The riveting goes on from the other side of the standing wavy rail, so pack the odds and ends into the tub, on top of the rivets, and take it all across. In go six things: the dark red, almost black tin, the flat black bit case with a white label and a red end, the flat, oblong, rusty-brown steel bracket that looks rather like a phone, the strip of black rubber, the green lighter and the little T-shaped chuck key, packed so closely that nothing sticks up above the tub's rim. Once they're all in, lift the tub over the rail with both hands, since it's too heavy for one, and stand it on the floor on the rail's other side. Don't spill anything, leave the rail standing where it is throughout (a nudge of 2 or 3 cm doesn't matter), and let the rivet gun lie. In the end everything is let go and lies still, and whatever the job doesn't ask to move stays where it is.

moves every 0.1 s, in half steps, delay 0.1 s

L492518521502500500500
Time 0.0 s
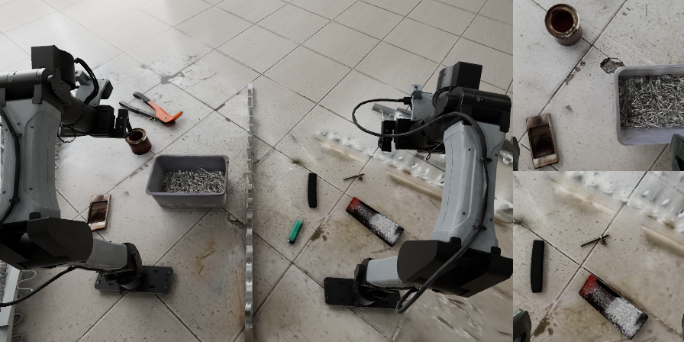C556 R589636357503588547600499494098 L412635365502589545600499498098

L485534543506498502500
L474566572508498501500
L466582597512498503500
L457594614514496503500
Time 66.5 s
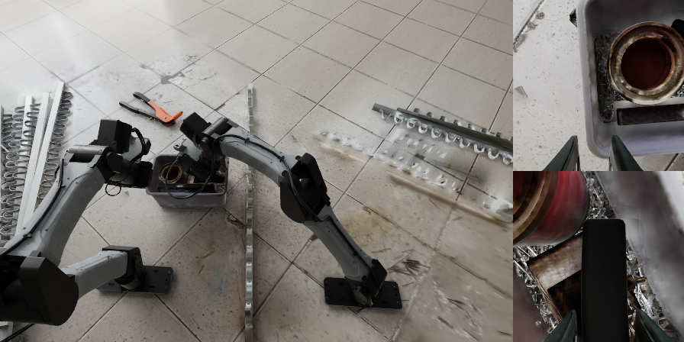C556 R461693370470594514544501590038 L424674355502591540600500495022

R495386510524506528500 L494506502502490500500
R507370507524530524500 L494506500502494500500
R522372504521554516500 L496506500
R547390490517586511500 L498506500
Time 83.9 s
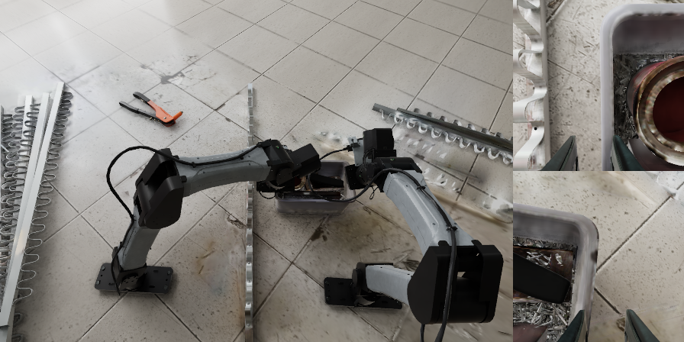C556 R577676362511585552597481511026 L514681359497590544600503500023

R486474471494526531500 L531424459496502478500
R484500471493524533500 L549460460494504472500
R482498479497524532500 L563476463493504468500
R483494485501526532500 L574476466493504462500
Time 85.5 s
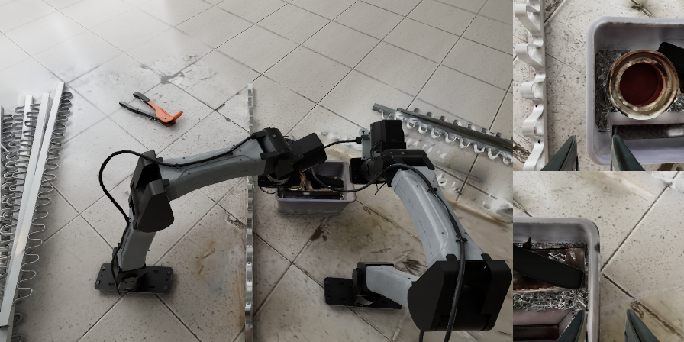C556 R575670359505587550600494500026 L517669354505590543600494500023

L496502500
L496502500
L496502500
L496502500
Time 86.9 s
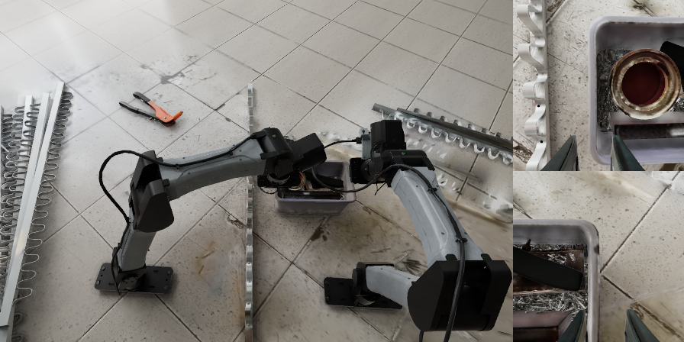C556 R575670359505586550600494500026 L517669354505590543600495500023

hold
hold
hold
hold
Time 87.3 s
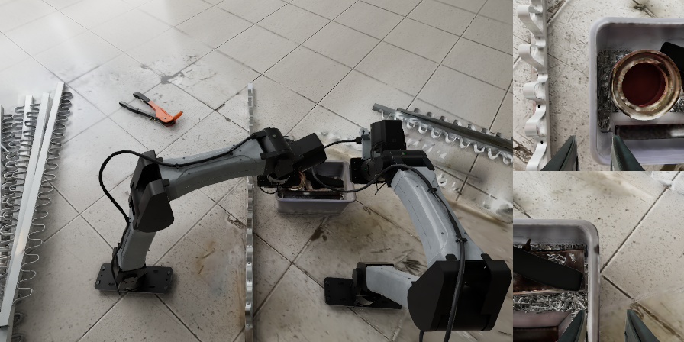C556 R575670359505586550600494500026 L517669354504590544600495500023

done
